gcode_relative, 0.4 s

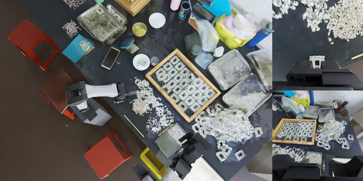R 336 -300 215, 74 2 -67, 3 -100 1, 74. L 192 202 20, -2 1 -100, -53 -85 0, 1. Camera 141 -60 1320, 15 16 -98, 73 -68 0

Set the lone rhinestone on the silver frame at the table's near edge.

T2 G91 G1 X0.3 Y-0.3 Z0.0 A-0.2 B-0.4 C0.2 S13.2
